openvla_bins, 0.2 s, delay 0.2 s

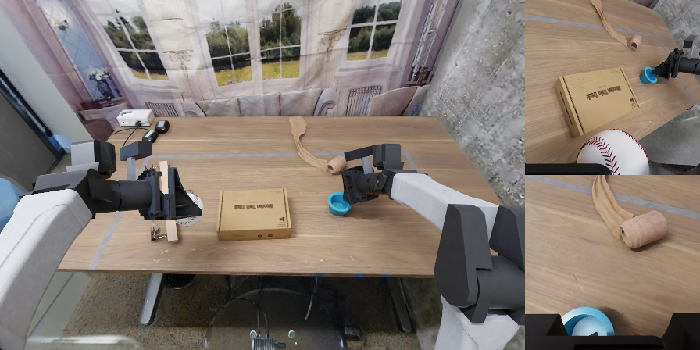R 279 70 774, -20 5 98, 95 -24 21, 39. L -170 85 553, 66 2 75, 75 -10 -65, 71. Camera 670, -2 -68 -73

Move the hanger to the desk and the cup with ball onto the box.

128 128 127 128 128 128 136 128 128 128 128 128 128 209
